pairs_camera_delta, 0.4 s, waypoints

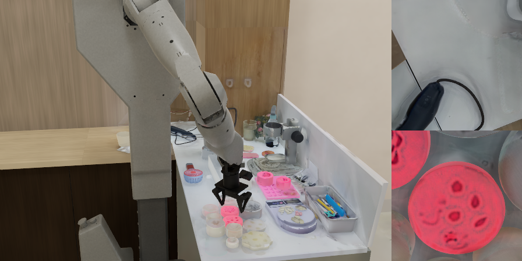R 133 275 1691, 6 91 41, 75 23 -62, 85. L 23 -160 2379, 23 93 27, -28 33 -90, 89. Base. Camera 918, 0 -94 -34

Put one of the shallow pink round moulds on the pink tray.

R: position x=+6 y=+5 z=+5 rotation rx=+0.3 ry=+0.2 rz=-0.5 grip=+1 | L: position x=+0 y=+0 z=+0 grip=+1 | base forward=+0 left=+0 turn_left=+0.0
